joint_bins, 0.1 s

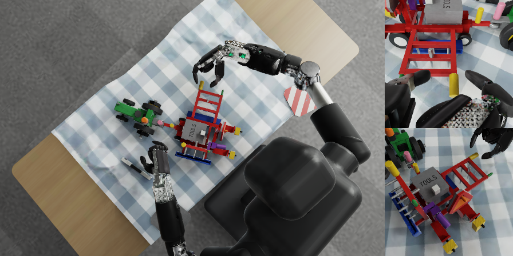R joints -84 -46 58 -45 -29 -10 48, 458 -109 97, -43 71 -55, 86 52 0, 46, tips 16 15 146, -2 84 141, -2 40 81, -17 39 79, -33 39 78. L joints -37 38 -20 -98 -116 -18 -6, 422 210 67, 69 10 -72, 17 -98 3, 61, tips 8 8 147, 22 92 138, 14 40 79, 28 40 75, 44 41 72. Camera 292 112 1104, 7 -7 -99, -70 -72 0

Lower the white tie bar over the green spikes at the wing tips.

128 128 128 128 128 128 128 112 128 128 128 128 128 128 128 128 128 128 128 128 128 128 128 128 127 127 129 127 129 128 155 128 128 128 128 128 128 128 128 128 128 128 128 128 128 128
